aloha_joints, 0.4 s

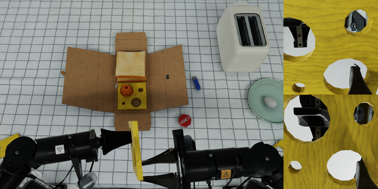R joints 50 51 -46 -92 -45 -104, 47 2 371, -10 99 -3, -96 -11 -27, 21. L joints -25 48 -33 88 -53 22, 124 40 315, 20 -98 -8, 22 12 -97, 32. Camera -2 7 857, 39 1 -92, 1 -100 0
[-0.438, 0.832, -0.585, 1.535, -0.928, 0.388, 0.32, 0.880, 0.889, -0.803, -1.601, -0.780, -1.816, 0.21]

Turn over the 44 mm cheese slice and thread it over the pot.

[-0.191, 0.786, -0.575, 1.582, -1.150, 0.352, 0.33, 0.880, 0.889, -0.803, -1.604, -0.780, -1.817, 0.00]
